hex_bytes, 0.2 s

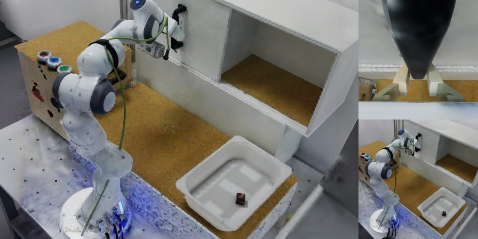R 35 886 1583, 47 71 52, 75 0 -66, 26. Camera 1266, 4 65 75, 100 -6 0

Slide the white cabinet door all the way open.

801826802800800800FFF
